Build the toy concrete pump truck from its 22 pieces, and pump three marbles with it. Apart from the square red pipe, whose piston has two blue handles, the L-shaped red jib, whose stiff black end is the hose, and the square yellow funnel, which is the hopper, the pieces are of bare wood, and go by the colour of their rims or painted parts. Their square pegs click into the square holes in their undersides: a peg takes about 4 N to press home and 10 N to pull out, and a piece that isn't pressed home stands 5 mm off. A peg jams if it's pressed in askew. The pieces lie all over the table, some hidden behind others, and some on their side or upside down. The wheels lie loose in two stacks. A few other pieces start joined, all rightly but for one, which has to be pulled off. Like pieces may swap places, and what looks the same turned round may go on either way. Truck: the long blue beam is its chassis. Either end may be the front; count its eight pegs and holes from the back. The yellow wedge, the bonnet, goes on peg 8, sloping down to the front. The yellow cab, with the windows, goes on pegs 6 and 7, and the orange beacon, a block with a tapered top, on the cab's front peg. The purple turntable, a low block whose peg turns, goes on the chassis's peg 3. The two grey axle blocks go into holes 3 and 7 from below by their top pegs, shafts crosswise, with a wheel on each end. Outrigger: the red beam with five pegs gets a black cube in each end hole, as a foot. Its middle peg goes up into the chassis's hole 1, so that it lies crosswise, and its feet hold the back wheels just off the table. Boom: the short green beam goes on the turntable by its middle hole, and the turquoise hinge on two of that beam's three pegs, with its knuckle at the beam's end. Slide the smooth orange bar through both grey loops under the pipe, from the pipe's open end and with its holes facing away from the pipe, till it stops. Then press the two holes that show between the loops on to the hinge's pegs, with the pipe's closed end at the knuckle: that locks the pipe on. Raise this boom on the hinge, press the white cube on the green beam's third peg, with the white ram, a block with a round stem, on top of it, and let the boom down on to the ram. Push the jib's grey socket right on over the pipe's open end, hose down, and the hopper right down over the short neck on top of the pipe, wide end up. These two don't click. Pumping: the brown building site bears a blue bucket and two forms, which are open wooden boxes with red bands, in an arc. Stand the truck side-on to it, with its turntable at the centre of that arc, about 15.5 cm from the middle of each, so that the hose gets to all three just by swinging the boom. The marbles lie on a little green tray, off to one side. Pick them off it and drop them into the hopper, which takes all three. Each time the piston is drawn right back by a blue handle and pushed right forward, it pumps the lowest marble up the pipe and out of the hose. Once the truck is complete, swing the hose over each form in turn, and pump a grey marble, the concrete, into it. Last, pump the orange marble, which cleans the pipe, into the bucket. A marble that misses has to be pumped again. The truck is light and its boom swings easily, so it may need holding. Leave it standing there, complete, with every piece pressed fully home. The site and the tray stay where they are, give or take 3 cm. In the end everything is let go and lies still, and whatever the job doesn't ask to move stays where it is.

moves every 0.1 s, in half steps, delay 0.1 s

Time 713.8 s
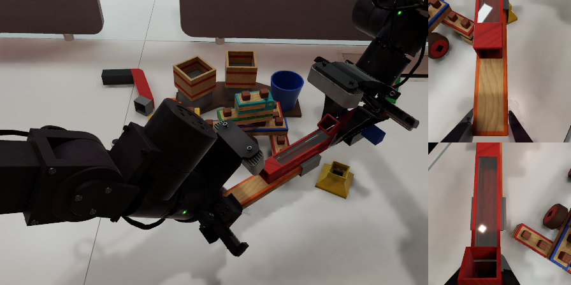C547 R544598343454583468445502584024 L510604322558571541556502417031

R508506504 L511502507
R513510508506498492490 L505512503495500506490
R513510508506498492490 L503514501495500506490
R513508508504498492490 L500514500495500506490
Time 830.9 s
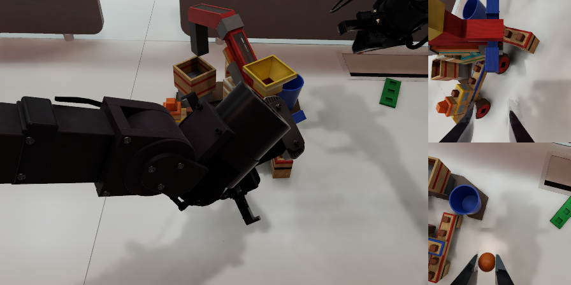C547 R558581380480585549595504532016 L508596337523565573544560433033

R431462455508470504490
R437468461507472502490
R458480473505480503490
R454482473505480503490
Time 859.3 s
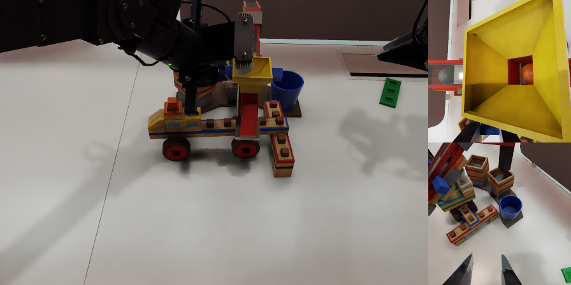C547 R565575367436562545559502581027 L507587370558569544496556417016

L495470529509494495490
L495470529509496495490
L495468531508496498490
L495468529508494498490
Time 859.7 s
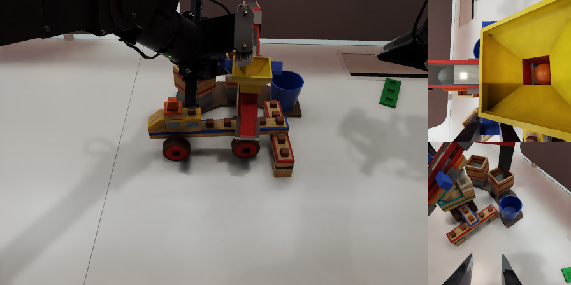C547 R565575367436562545559502581027 L507585373558568544496556417016

L494470527508494498490
L494470527510494497490
L494470527509494495490
L492468528507496496490
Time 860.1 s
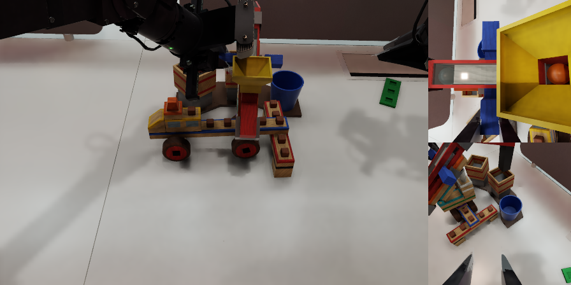C547 R565575367436562545559502581027 L507583375558568544497556417016

L493468530508496498490
L494470527508496498490
L493470525508494498490
L493470525508494498490
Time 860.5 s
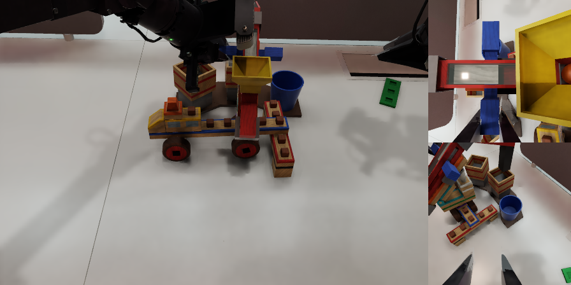C547 R565575367436562545559502581027 L507582377558568544496556417016

L493470525508494498490
L492472521507496496490
L493476517507496496490
L500500500500500500490
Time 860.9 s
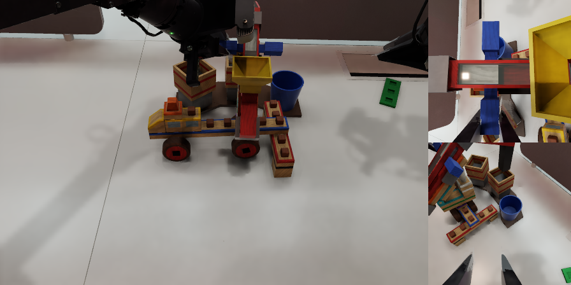C547 R565575367436562545559502581027 L507581379558568544497556417016

hold
L497498503
L495496504
L496496501502496499490
L495496497504494499490
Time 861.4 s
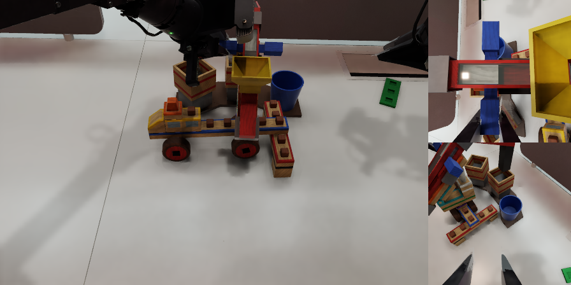C547 R565575367436562545559502581027 L507581378559568544496556417016

L493496498506490500490
L494492500506488500490
L492490502508488499490
L492490502508488499490
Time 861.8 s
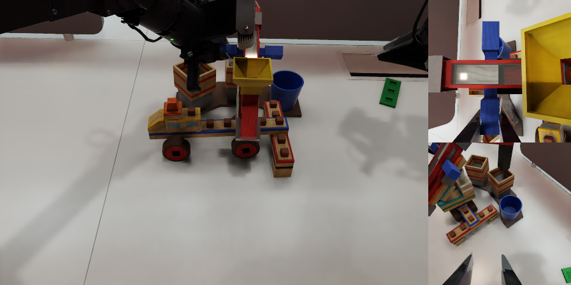C547 R565575367436562545559502581027 L507582376557568546498558418016

L493490504506490498490
L492490507504492499490
L494490508504494499490
L494490508504494499490
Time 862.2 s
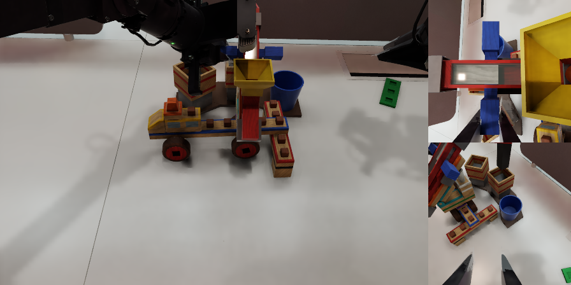C547 R565575367436562545559502581027 L507582376557567548499558419016

L494490508504494499490
L492490509504494499490
L494490508504496501490
L494490508504496501490
L494490508
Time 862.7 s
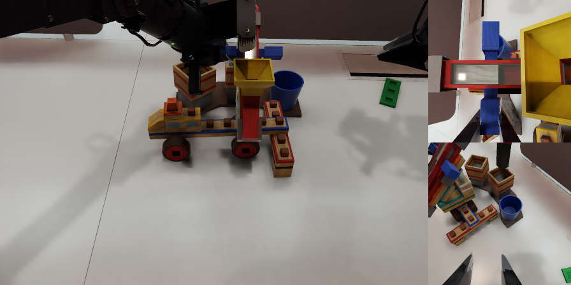C547 R565575367436562545559502581027 L507582376556567548500558419016

L496492508
L496492508
L497492505
L499494504
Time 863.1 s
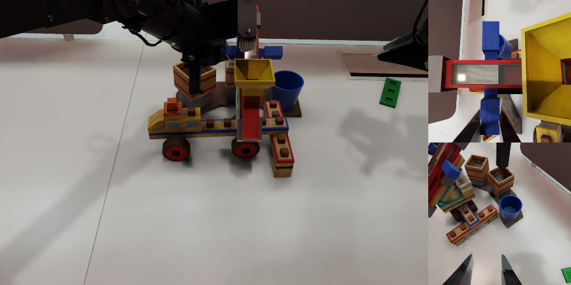C547 R565575367436562545559502581027 L507581376556567549501559419016

L499494504
L499496504
hold
hold
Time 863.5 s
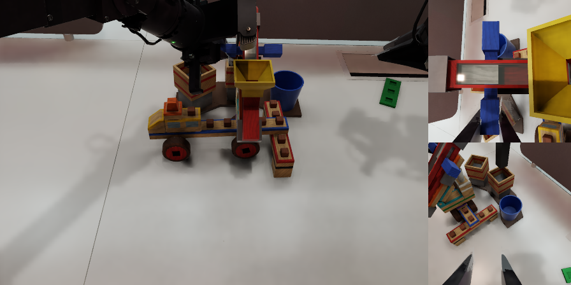C547 R565575367436562545559502581027 L507581376555567550501559420016

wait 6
L500500500
L501498502
L501496504
L502496506
L503500503
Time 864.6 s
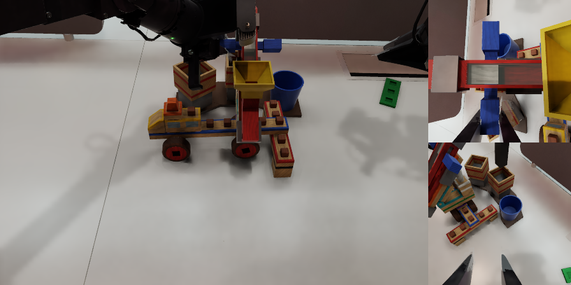C547 R565575367436562545559502581027 L506579378555565552502561421016

L503500501
L504502501
L503502501
L503502501
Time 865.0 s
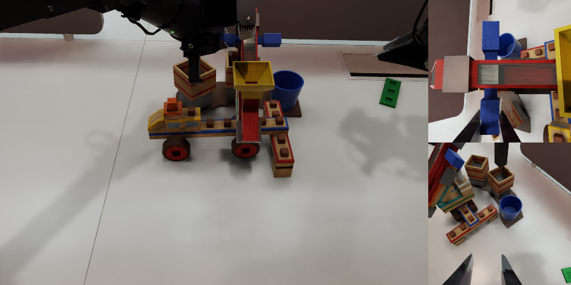C547 R565575367436562545559502581027 L506578380555565552502561421016

L504502501
L504502501
L503500503
L503500503
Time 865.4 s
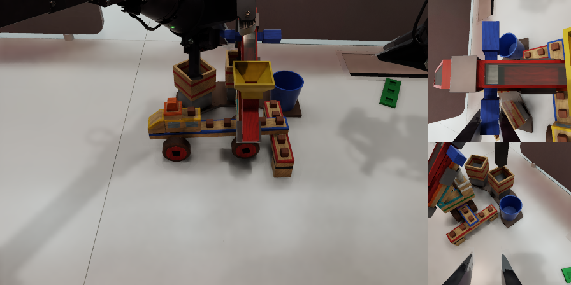C547 R565575367436562545559502581027 L506577381555566551502560420016

L503498503
hold
hold
hold
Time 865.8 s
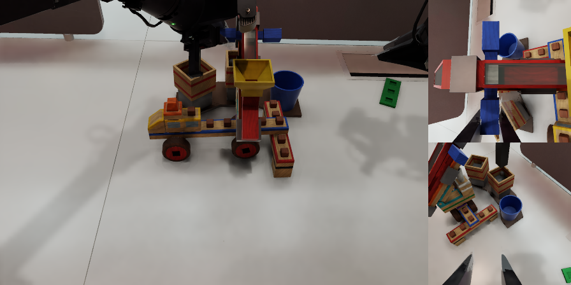C547 R565575367436562545559502581027 L506577381555566551501560420016

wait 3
L501504496
L499510492499504498490
L499512490
L500514485501504502490
L501518483499506503490
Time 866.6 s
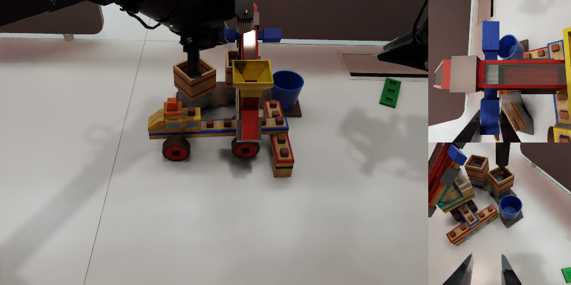C547 R565575367436562545559502581027 L506577381557565551501561421016

L500518485499506503490
L499522484497508503490
L500526479495510506490
L500524479495508506490
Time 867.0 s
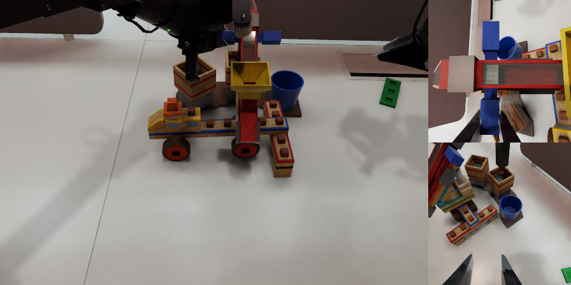C547 R565575367436562545559502581027 L506578380559564549499562421016

L500524479495508506490
L499526477495510506490
L498526480495510504490
L498526480495510504490
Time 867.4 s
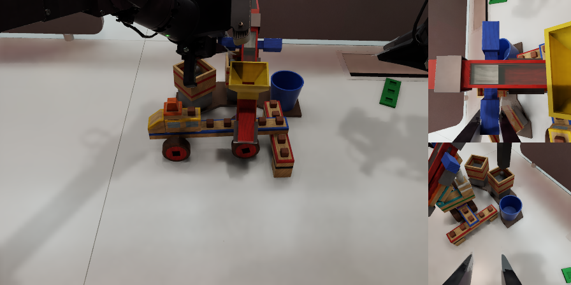C547 R565575367436562545559502581027 L507580378561564547496562421016

L499526477497512503490
L500524479495510506490
L500524479495510506490
L497526478495512506490
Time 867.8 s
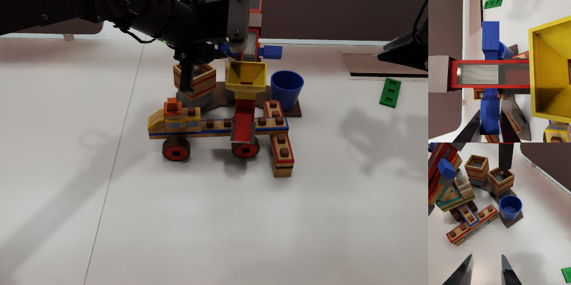C547 R565575367436562545559502581027 L507581377563563544492562422016

L497526478495510504490
L497526478495512504490
L497526476495512504490
L497524478495510504490
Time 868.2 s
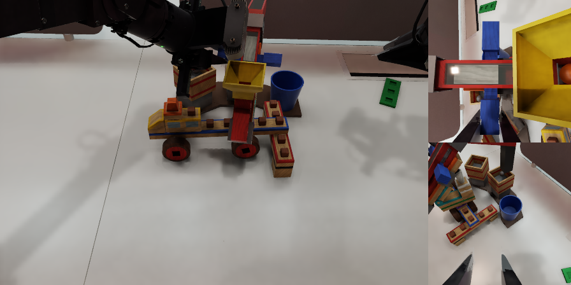C547 R565575367436562545559502581027 L507583375566563540487562423016

L497524478495512506490
L495524477495514506490
L495526477495512504490
L494528475493512504490
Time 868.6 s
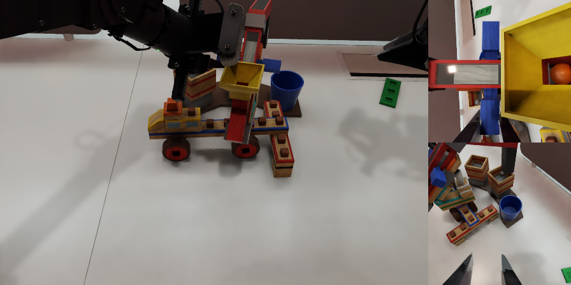C547 R565575367436562545559502581027 L506585373568563537482563424016

L495528477493514504490
L495524478493510504490
L496528474493512504490
L493532473493514504490
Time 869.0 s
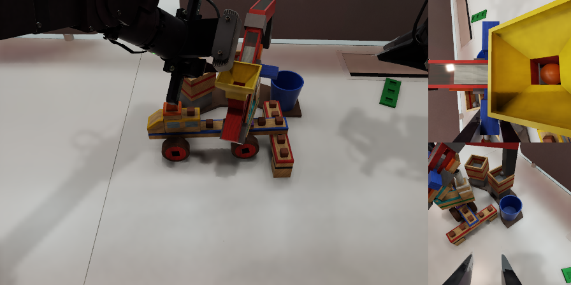C547 R565575367436562545559502581027 L506585373570563534479564426016

L494530475493512504490
L494528475493512504490
L492530475493514504490
L493528477491512505490
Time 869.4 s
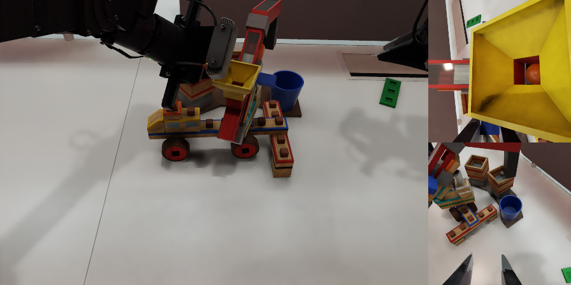C547 R565575367436562545559502581027 L505587371572563530474564428016

L492528475491512505490
L492530473491514505490
L494528475493512504490
L494530475491512505490
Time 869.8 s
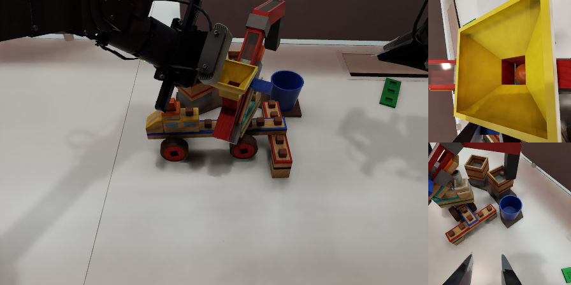C547 R565575367436562545559502581027 L504588370573563526470564430016

L492532475491512505490
L492530475490510503490
L492530475490512503490
L490532474491512505490
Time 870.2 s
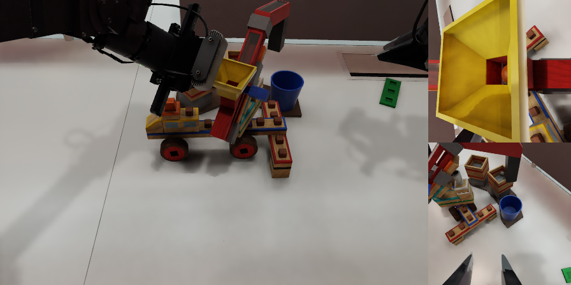C547 R565575367436562545559502581027 L503590369574563522466564431016

L492530475491510505490
L490528476491510505490
L488530475490512503490
L490530476490510503490
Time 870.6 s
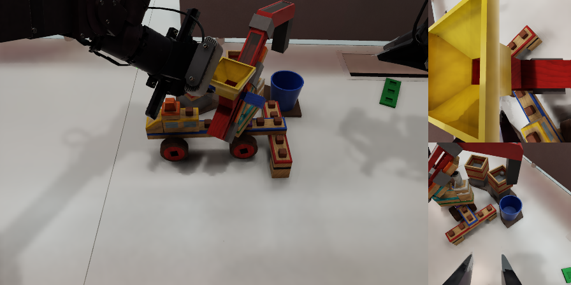C547 R565575367436562545559502581027 L502592367575563518462565434016

L490530476490510503490
L488530475491510505490
L490530474491508505490
L490528474490508503490
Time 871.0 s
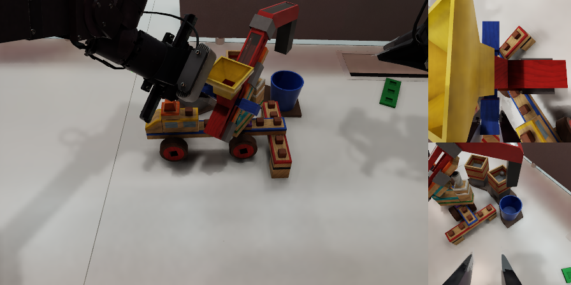C547 R565575367436562545559502581027 L501594366576563515459565435016

L488528475490508503490
L488528476491508505490
L488528476490508503490
L488528475490508503490
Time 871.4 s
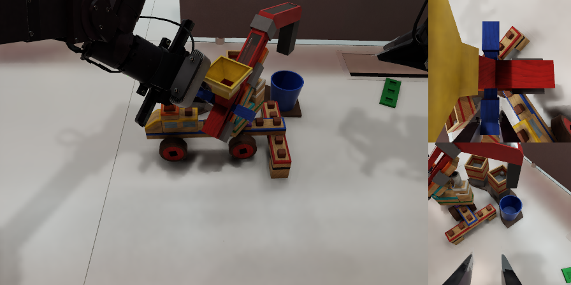C547 R565575367436562545559502581027 L499595365576563513457565437016

L490528474490506503490
L490528474491504505490
L490528474491502505490
L490524476493502504490
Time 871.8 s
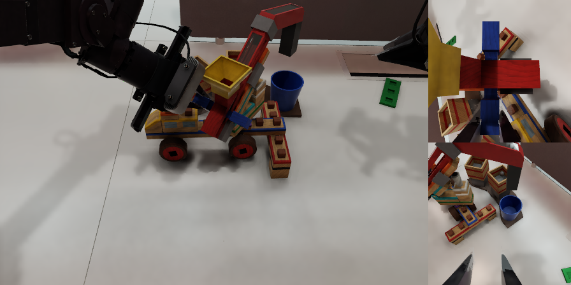C547 R565575367436562545559502581027 L498597363577563511456564437016

L490524476493502504490
L488526475493502504490
L488526475491500505490
L491522478491500505490
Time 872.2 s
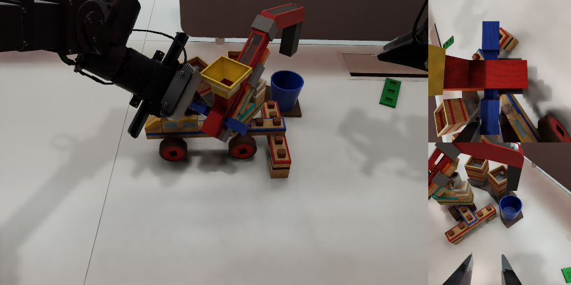C547 R565575367436562545559502581027 L497599362577563511455564438016

L495518483493502504490
L495516483493502504490
L495516483493500504490
L495516483493500504490
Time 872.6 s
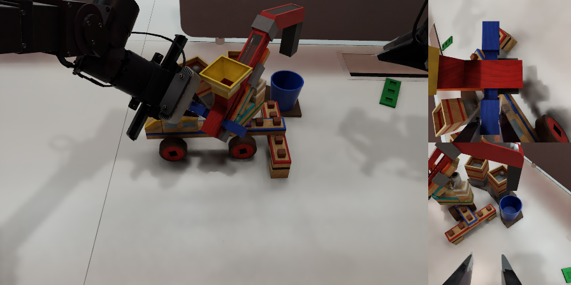C547 R565575367436562545559502581027 L497599362577563511455565438016

L495516483491500505490
L496514487493502504490
L496510489494500502490
L499508492
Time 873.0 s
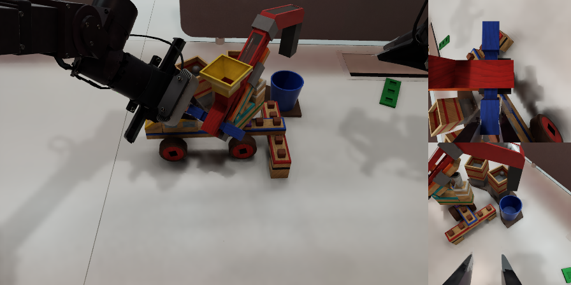C547 R565575367436562545559502581027 L496600360576564510455563437016

L501506496
L501504497
L501504497
L501504497
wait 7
L499500503500504500490
L495500504
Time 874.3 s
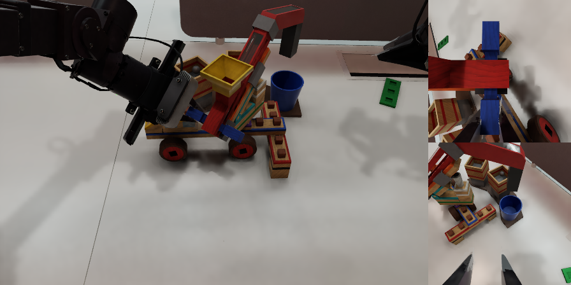C547 R565575367436562545559502581027 L496600360576564509455562436016

L492498507502506499490
L490496507502506499490
L497494509
L499490511
